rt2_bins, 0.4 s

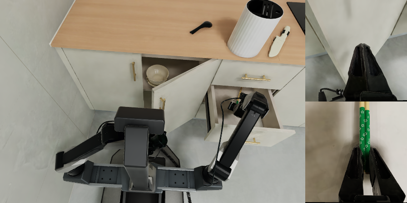R 436 -571 -195, 60 -27 -75, -42 -91 -1, 12. L 243 -72 -87, 89 -27 -38, -29 -96 1, 0. Camera -172 -39 797, 53 1 -85, 5 -100 2

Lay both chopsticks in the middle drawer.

0 129 127 125 128 129 130 184 129 125 127 128 128 128 255
